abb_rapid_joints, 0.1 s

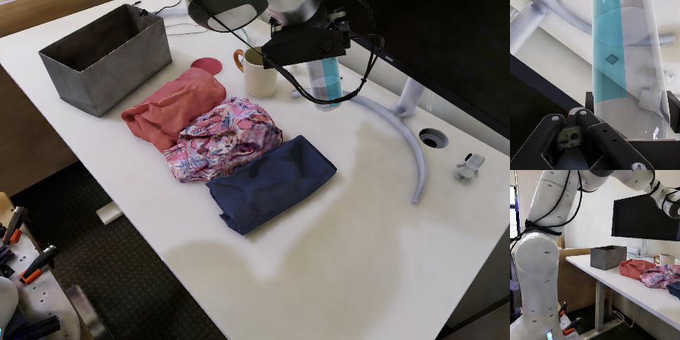R joints -7 20 -8 -95 35 151 -78, 780 -169 204, 65 8 -75, -51 78 -36, 65. Camera 232 -529 582, 46 44 -78, 72 -70 3
MoveAbsJ [-6.7,20.0,-8.4,-95.2,35.2,150.5,-78.0], vmax, fine, tool0;
g_MoveTo 65.1;

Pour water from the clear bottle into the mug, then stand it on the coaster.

MoveAbsJ [-4.8,20.9,-8.0,-95.4,32.4,151.5,-79.1], vmax, fine, tool0;
g_MoveTo 25.5;
